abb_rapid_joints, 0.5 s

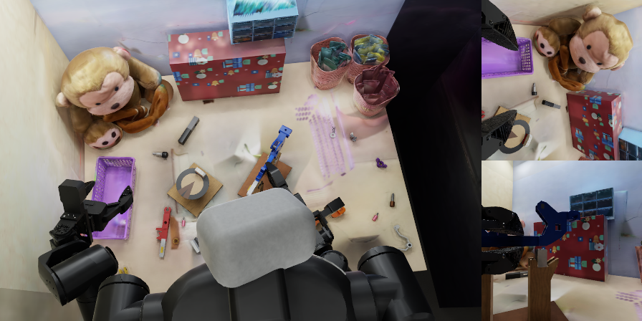R joints 26 -18 21 -108 -95 -3 20, 398 -88 155, 92 38 0, 0 0 -100, 18. L joints 20 11 29 -153 -13 75 -55, 370 344 237, 77 -21 -61, -25 -97 2, 92. Camera 6 15 1266, 35 -2 -93, -10 -99 -2
T_ROB_R: MoveAbsJ [26.4,-17.9,20.6,-107.6,-95.1,-3.0,19.6], vmax, fine, tool0;
T_ROB_R: g_MoveTo 18.0;
T_ROB_L: MoveAbsJ [20.0,10.5,29.5,-153.0,-12.6,75.1,-54.7], vmax, fine, tool0;
T_ROB_L: g_MoveTo 92.4;

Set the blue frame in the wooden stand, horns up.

T_ROB_R: MoveAbsJ [26.0,-19.6,22.6,-107.6,-96.3,-5.2,19.7], vmax, fine, tool0;
T_ROB_R: g_MoveTo 0.0;
